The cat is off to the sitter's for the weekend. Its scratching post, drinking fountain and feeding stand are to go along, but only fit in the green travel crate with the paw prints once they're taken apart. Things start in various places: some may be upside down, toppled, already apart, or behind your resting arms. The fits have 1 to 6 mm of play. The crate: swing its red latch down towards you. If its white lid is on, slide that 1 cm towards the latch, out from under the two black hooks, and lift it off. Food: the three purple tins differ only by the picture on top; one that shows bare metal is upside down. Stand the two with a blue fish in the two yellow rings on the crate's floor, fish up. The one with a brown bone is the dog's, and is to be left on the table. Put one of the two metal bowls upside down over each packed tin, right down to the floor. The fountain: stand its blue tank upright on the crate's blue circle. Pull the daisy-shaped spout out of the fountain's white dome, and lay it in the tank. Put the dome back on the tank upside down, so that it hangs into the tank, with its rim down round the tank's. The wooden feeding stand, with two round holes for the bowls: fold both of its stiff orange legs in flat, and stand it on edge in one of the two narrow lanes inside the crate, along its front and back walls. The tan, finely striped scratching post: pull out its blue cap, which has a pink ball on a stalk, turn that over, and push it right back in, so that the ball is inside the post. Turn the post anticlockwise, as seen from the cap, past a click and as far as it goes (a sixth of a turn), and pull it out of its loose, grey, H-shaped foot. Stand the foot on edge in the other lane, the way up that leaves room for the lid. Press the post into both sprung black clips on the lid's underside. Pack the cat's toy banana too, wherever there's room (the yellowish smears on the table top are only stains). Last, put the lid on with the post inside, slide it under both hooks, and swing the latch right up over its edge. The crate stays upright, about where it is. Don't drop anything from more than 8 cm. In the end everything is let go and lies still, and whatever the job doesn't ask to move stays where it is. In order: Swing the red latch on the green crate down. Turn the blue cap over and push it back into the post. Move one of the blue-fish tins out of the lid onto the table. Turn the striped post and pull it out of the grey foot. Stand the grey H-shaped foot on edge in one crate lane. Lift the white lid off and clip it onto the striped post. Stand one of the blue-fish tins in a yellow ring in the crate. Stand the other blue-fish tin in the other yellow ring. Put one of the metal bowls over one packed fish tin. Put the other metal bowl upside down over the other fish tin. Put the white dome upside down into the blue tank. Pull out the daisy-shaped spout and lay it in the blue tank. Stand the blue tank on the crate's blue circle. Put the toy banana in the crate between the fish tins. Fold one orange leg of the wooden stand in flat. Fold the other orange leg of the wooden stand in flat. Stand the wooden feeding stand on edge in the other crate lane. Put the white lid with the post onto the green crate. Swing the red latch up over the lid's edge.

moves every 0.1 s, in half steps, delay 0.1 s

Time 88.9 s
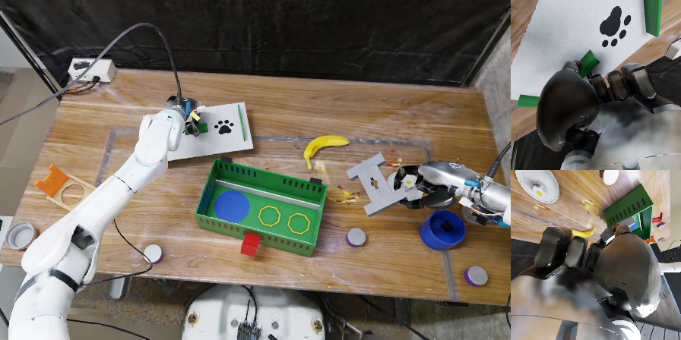C562 R586697335451587495509500400024e620662219 L458737410499600500485500599013e414667293

L506494506
L506490506
L506488506
L507488508
L505488508
L503490508
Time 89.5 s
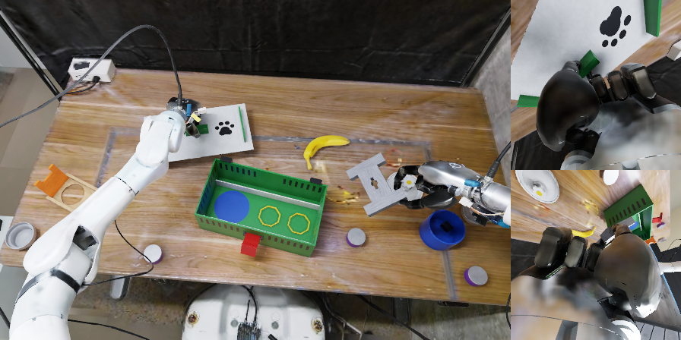C562 R586697335451587495509500400024e620662219 L459737409499600500485500599013e414668293

L502490506
L502492504
L502496502
hold
hold
